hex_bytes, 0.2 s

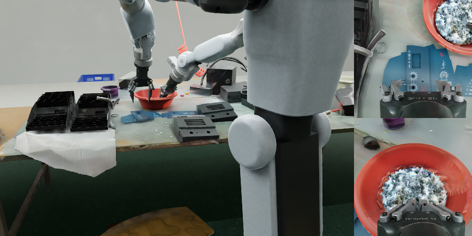R -88 408 1484, -46 74 50, 74 1 67, 7. L -166 361 1294, -11 96 25, 93 1 37, 72. Camera 449, 0 32 95, 100 0 0

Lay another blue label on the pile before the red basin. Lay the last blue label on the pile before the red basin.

7FC809800800800800CE98008008008008008004B0
